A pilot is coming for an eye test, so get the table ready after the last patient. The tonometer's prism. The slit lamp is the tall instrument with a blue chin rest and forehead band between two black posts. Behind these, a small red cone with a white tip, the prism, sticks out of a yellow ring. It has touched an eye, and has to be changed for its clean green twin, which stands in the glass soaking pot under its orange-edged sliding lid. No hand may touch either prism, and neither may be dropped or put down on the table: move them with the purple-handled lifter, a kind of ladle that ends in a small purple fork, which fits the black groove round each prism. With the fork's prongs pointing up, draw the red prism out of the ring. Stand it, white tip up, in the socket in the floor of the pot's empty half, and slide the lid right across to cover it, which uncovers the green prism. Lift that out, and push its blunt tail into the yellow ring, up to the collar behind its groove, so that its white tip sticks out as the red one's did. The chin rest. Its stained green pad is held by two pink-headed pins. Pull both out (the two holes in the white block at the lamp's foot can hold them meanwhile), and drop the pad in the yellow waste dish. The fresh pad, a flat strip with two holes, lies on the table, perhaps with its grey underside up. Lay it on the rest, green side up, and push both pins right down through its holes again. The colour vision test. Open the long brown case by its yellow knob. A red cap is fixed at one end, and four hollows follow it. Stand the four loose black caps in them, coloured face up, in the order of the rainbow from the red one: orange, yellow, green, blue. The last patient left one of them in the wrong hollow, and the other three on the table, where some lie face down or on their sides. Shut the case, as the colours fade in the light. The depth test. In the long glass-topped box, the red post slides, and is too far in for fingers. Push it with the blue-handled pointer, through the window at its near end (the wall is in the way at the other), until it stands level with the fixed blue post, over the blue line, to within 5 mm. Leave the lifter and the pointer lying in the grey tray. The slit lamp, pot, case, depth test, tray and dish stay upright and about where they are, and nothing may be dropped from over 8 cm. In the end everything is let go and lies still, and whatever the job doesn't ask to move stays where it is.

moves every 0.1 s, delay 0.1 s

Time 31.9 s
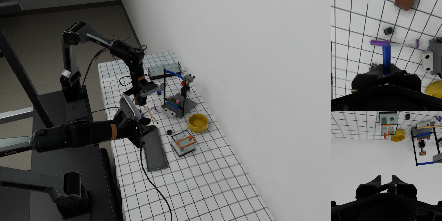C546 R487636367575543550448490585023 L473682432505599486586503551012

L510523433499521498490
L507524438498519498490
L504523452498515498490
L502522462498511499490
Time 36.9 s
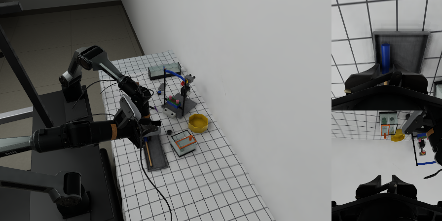C546 R487636367575543550448490585023 L477706402503598483597501523024

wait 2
L500497500
L500495501
L500488501
L500481502
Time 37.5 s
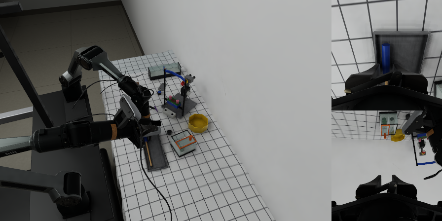C546 R487636367575543550448490585023 L477705402502599483597502522024

L501474507500497499500
L503468513500494498500
L505467528500486498500
L505470543501479498500
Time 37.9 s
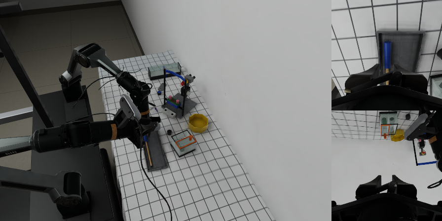C546 R487636367575543550448490585023 L477698403503598483597502524024

L500474561501471499505
L496477570502467499505
L489477574501464499500
L485477573500463497500
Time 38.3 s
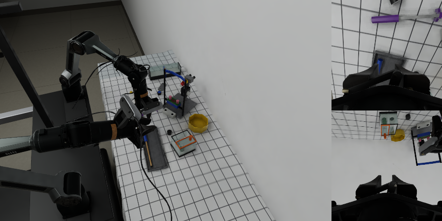C546 R487636367575543550448490585023 L475690422507599486585502552028

L478480572500462497500
L473483571500462496500
L469491569500461496500
L466496567500460495500
